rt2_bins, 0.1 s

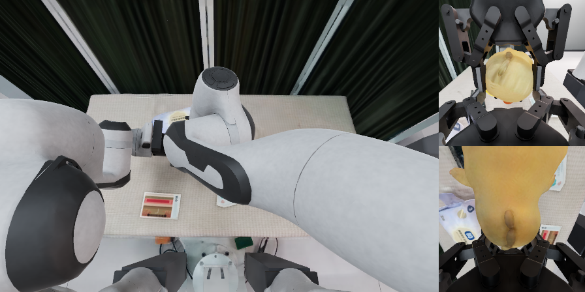R 441 63 187, -1 21 -98, -100 -3 0, 69. L 443 55 159, 2 -97 -26, -100 -3 1, 85. Camera 170 -2 831, 39 -1 -92, 1 -100 1

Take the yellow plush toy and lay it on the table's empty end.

0 128 128 128 128 128 128 125 128 128 128 128 128 128 120
